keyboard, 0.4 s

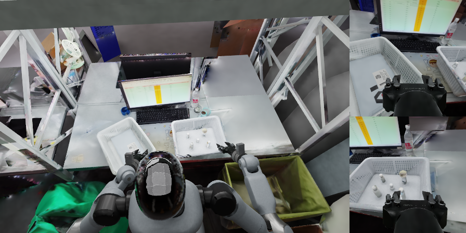R 316 1145 564, -26 63 73, 96 10 26, 62. L -220 1136 513, 12 63 77, 99 -15 -4, 61. Camera 1316, 0 82 57, 100 0 0

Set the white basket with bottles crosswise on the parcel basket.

R> d11 f3 w29 k1 e2 j1 x2 L> d48 f5 w27 k2 q2 l2 x1
